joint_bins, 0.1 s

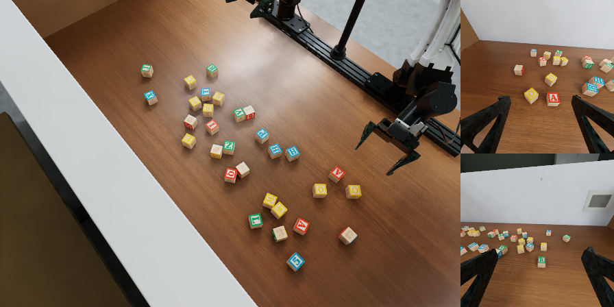R joints 1 1 2 -4 -3 0, 242 -233 206, 100 7 -5, 7 -100 -1, 100. L joints 32 66 9 31 28 8, 293 339 114, 92 3 -39, 6 -100 7, 93. Camera 782 355 794, -29 -35 -89, -76 65 -1

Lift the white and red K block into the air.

128 128 128 128 128 128 254 130 144 139 124 129 134 225
